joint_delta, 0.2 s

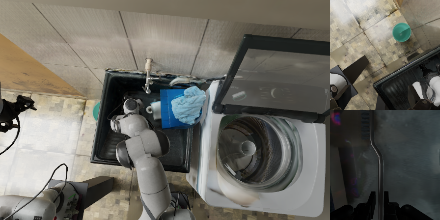R joints 20 66 8 -97 6 168 21, 544 19 294, 2 17 -98, -8 -98 -17, 16. L joints -2 -33 2 -126 1 93 -58, 370 303 946, 0 0 -100, 85 -53 0, 88. Camera 282 -260 1749, 22 2 -98, 11 -99 0

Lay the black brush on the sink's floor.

R500500500500500500500514 L500500500500500500500501
